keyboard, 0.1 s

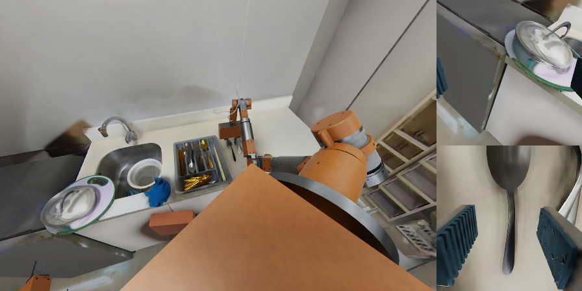R 77 699 657, 0 100 0, 98 0 20, 44. L -601 610 1, -65 36 67, 61 -27 74, 88. Base. Head -45 48. Camera 755, -1 74 67, 100 1 0

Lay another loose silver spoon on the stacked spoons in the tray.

R> x2
